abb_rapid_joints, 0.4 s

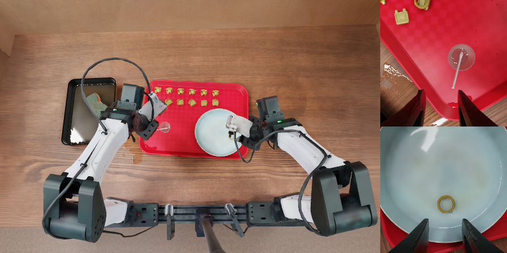R joints 12 86 39 -27 -22 -59, 260 -138 62, 20 41 -89, 94 -32 6, 35. L joints -11 85 52 -40 6 29, 297 175 101, 26 -16 -95, -65 -76 -5, 35. Camera 15 30 928, 31 1 -95, -2 -100 -1
T_ROB_R: MoveAbsJ [11.6,85.7,39.5,-26.8,-21.5,-58.6], vmax, fine, tool0;
T_ROB_R: g_MoveTo 34.7;
T_ROB_L: MoveAbsJ [-10.9,85.5,52.2,-40.2,5.8,29.2], vmax, fine, tool0;
T_ROB_L: g_MoveTo 34.6;

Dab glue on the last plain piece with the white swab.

T_ROB_R: g_MoveTo 35.2;
T_ROB_L: MoveAbsJ [-9.8,82.2,47.1,-37.7,10.5,46.2], vmax, fine, tool0;
T_ROB_L: g_MoveTo 35.3;
